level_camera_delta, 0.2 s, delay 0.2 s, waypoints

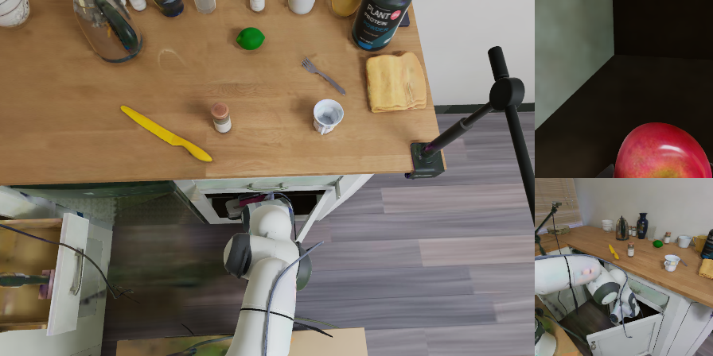R -69 1404 408, -22 49 84, 97 -1 26, 74. Camera 1456, 2 95 30, 100 -2 0

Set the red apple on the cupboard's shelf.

R498502500499501501460
